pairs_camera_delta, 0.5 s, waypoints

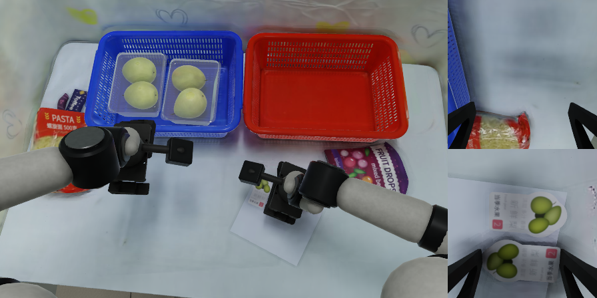R 120 108 816, -18 30 94, 33 -88 35, 72. L -159 34 707, 3 34 94, -4 94 -34, 89. Camera 826, -5 -38 -93

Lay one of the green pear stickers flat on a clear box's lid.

R: position x=-8 y=-42 z=-57 rotation rx=+0.0 ry=-0.9 rz=-2.0 grip=-2 | L: position x=-1 y=+2 z=+0 rotation rx=-0.3 ry=-0.1 rz=-0.1
